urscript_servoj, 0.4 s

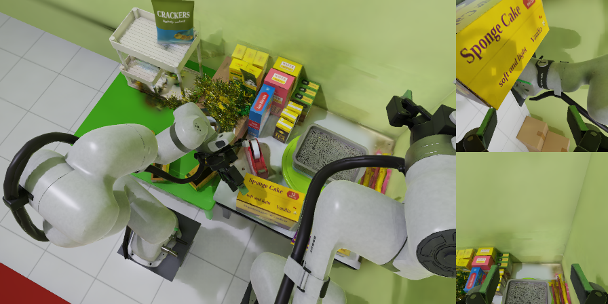R joints 0 -61 -4 -130 0 134 -2, 370 -290 741, 91 0 -42, 0 -100 0, 91. L joints -14 -26 4 -167 -59 105 51, 202 1 222, -38 -79 -49, -18 -45 87, 91. Camera -68 -78 1239, 35 17 -92, 43 -90 0
servoj([0.0085, -1.0711, -0.0765, -2.2674, -0.0038, 2.3354, -0.0304]) # right
rq_move(0) # right
servoj([-0.2437, -0.4533, 0.0616, -2.9098, -1.0329, 1.8298, 0.8817]) # left
rq_move(0) # left

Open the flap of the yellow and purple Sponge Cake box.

servoj([-0.2351, -0.4541, 0.0807, -2.9769, -1.0555, 1.8484, 0.9723]) # left
